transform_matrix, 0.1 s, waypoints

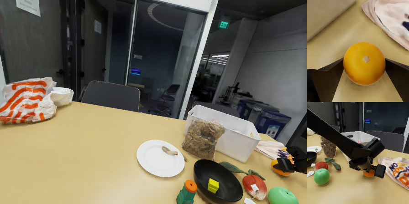R 423 -247 33, 63 -1 -78, -1 -100 0, 70. Camera 7 562 431, 93 -16 -32, -11 -98 19
matrix: 0.778 -0.007 0.628 0.423 -0.003 -1.000 -0.008 -0.247 0.628 0.004 -0.778 0.033; gripper: 0.070

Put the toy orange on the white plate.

matrix: 0.780 0.001 0.626 0.407 0.008 -1.000 -0.009 -0.243 0.626 0.012 -0.780 0.050; gripper: 0.030
